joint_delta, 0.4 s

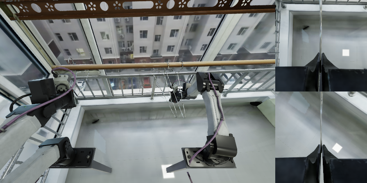R joints -8 169 93 16 -38 -34, 492 -290 -246, 48 55 -68, 64 -75 -15, 3. L joints 7 44 23 -17 3 3, 251 334 106, 79 5 -61, 6 -100 -1, 2. Camera -80 -3 587, 63 1 -78, 0 -100 -1

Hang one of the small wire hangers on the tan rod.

R500500501497501500497 L507459584409504498498
